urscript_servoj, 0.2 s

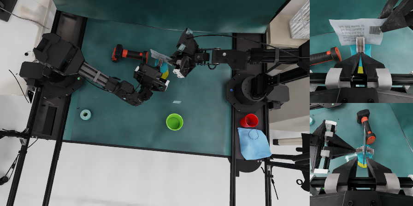R joints -4 -13 35 -23 24 32, 56 -62 209, 21 72 -66, 95 -31 -3, 18. L joints -18 24 8 71 76 -120, 38 -8 148, 86 -33 -39, -36 -93 -1, 0. Camera -312 -18 949, 23 1 -97, 9 -100 1
servoj([-0.0725, -0.2289, 0.6178, -0.3956, 0.4127, 0.5558]) # right
rq_move(187) # right
servoj([-0.3215, 0.4140, 0.1473, 1.2433, 1.3270, -2.0943]) # left
rq_move(255) # left

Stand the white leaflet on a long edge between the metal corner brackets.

rq_move(179) # right
servoj([-0.3064, 0.4131, 0.1474, 1.2529, 1.3168, -2.0931]) # left
